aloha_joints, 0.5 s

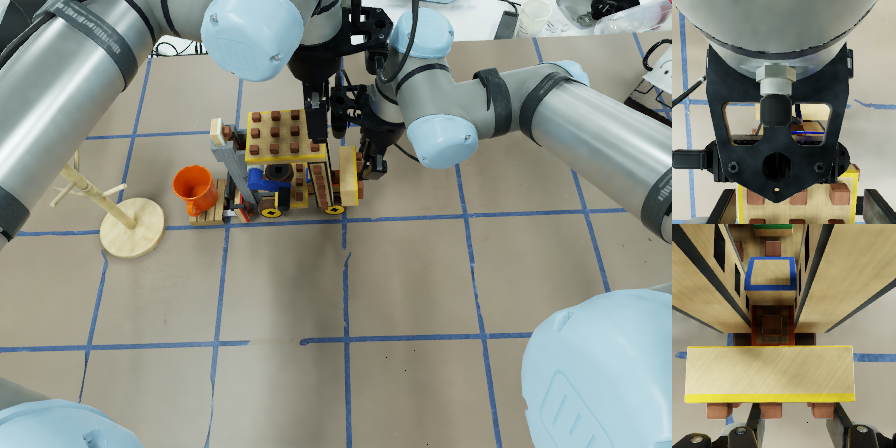R joints 102 -60 88 -122 -77 -79, 619 -45 105, 0 25 -97, 100 1 0, 46. L joints -110 -117 -66 -87 92 69, 604 26 267, 0 3 -100, -100 -2 0, 84. Camera 177 -20 802, 42 4 -91, -2 -100 -5
[-1.912, -2.050, -1.147, -1.525, 1.597, 1.211, 0.96, 1.773, -1.050, 1.542, -2.135, -1.342, -1.374, 0.52]

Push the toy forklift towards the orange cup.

[-1.912, -2.050, -1.147, -1.525, 1.597, 1.211, 0.97, 1.787, -1.037, 1.529, -2.135, -1.342, -1.359, 0.06]
